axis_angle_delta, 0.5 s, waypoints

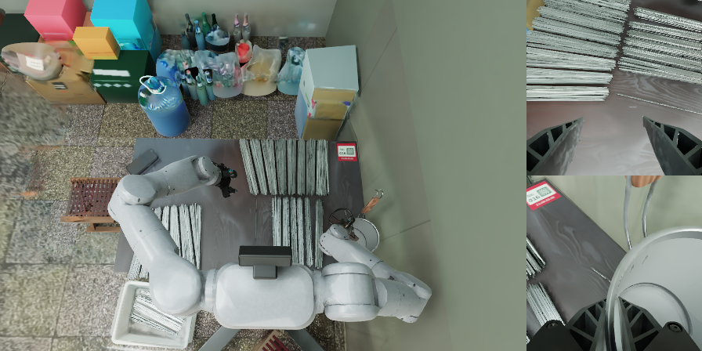R 285 -366 183, 40 -46 -79, -70 -71 6, 6. L 429 128 263, 11 -45 -89, -97 -24 0, 56. Camera -12 11 1540, 36 0 -93, 1 -100 1

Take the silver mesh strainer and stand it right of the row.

right position: -0.1 -0.1 -2.3; rotation: -0.19 0.77 0.61 0.3; gripper: 0.0
left position: 0.0 0.0 0.0; gripper: 5.6
